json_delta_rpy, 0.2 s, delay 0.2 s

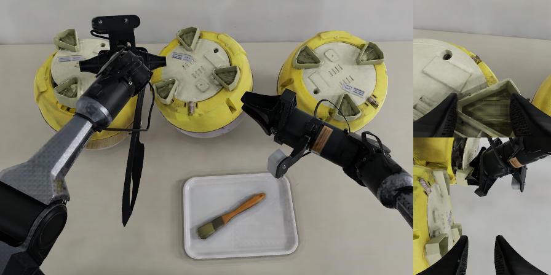R 344 -63 291, 54 84 -5, -1 7 100, 24. L 482 200 244, 66 28 -70, 21 -96 -19, 46. Camera -3 -11 863, 44 4 -90, 2 -100 -4

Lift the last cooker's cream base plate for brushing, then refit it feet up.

{"right": {"grip": 0.25}, "left": {"grip": 0.01}}
